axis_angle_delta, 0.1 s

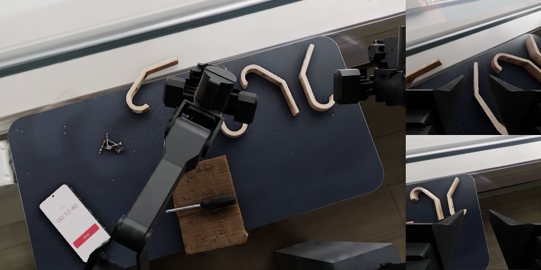R 392 -399 132, 45 -11 -89, -23 -97 0, 46. L 493 -110 58, 60 -35 -72, -49 -87 1, 44. Camera 198 4 904, 23 -7 -97, -29 -96 0

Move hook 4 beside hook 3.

right position: 0.0 0.0 0.0; rotation: -0.25 -0.95 -0.20 0.1; gripper: 4.5
left position: 0.4 0.6 0.0; rotation: 0.68 0.41 -0.61 0.8
